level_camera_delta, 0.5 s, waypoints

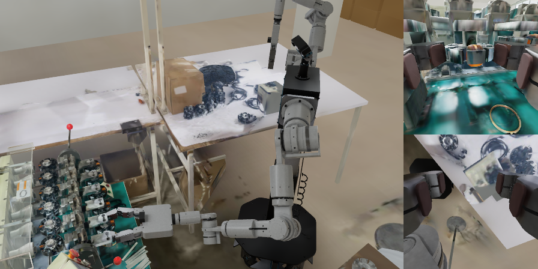R 449 917 2150, -2 100 1, 26 -1 96, 101. L -409 1179 1033, -99 -1 -14, -14 3 99, 69. Base. Head 20 36. Camera 1394, 0 56 83, 100 0 0

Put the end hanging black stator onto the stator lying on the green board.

R500500500 L502546501500500500482 B500500500 E500500
